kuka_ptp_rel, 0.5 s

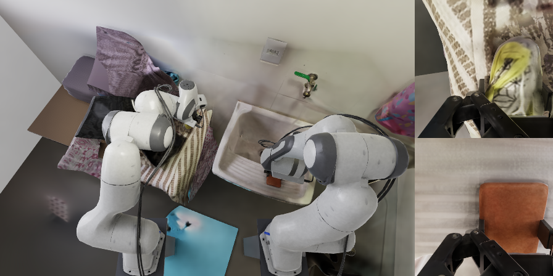R joints -3 14 1 -163 13 164 -3, 284 -316 119, -21 9 -97, 23 97 4, 64. L joints -10 49 -7 -100 9 148 6, 624 119 83, 0 0 -100, 48 87 0, 62. Camera -41 32 1299, 42 -1 -91, 0 -100 1

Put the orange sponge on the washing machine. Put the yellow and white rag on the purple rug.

R: PTP_REL {A1 0.08, A2 -0.82, A3 -0.18, A4 -0.24, A5 0.03, A6 -0.37, A7 -0.12}
R: GRIP(23.7)
L: PTP_REL {A1 0.14, A2 -0.43, A3 -0.12, A4 -0.16, A5 -0.04, A6 -0.41, A7 0.20}
L: GRIP(22.5)
